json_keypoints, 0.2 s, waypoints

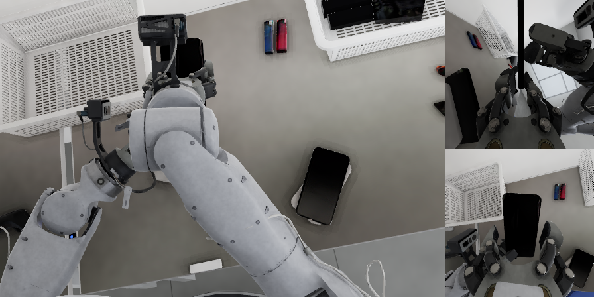R 492 21 232, 71 22 -67, 13 -97 -18, 90. L 430 40 192, 65 -75 10, -39 -21 90, 11. Camera 153 -196 890, 29 19 -94, 6 -98 -19
{"right": {"points": [407.2, -5.2, 312.5, 484.7, 75.3, 242.0, 499.1, -32.3, 221.6]}, "left": {"points": [352.2, 130.1, 179.5, 424.5, 36.7, 205.7, 436.5, 43.3, 178.1]}}

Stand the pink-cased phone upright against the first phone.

{"right": {"points": [389.6, -22.4, 326.3, 469.0, 58.5, 258.0, 482.8, -50.0, 236.5]}, "left": {"points": [350.8, 128.7, 181.9, 425.2, 35.7, 199.8, 432.9, 40.6, 182.1]}}
